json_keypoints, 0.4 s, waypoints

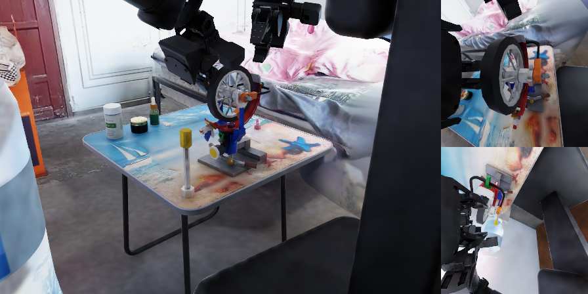R 323 -59 290, -37 73 -57, -32 47 82, 55. L 420 17 199, 28 -48 -83, -1 87 -50, 20. Camera -349 657 461, 69 -61 -40, -66 -75 0
{"right": {"points": [367.6, -147.4, 358.6, 335.0, -77.1, 259.6, 310.9, -41.6, 321.3]}, "left": {"points": [386.3, 73.8, 298.5, 419.9, 33.7, 188.7, 420.4, -0.6, 208.5]}}

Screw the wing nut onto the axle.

{"right": {"points": [392.7, -186.8, 319.9, 359.2, -94.1, 241.6, 369.4, -63.4, 310.7]}, "left": {"points": [386.1, 73.7, 298.5, 420.0, 25.2, 193.6, 420.2, 7.9, 203.6]}}
